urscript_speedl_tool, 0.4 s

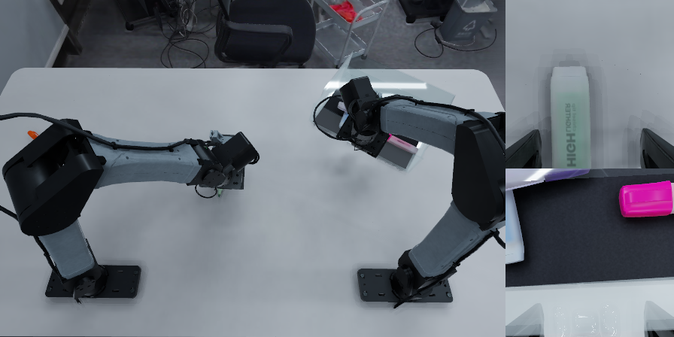R 297 681 455, 27 89 36, 81 -1 -58, 66. L -72 711 363, 4 90 43, 100 -1 -7, 64. Camera 733, 0 88 47, 100 0 0

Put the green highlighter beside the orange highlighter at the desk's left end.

speedl(in_tool([0.058, 0.000, 0.030, 0.00, 0.00, 0.00]), a=5) # right
rq_move(83) # right
speedl(in_tool([0.002, 0.000, 0.000, 0.00, 0.01, -0.01]), a=5) # left
rq_move(88) # left
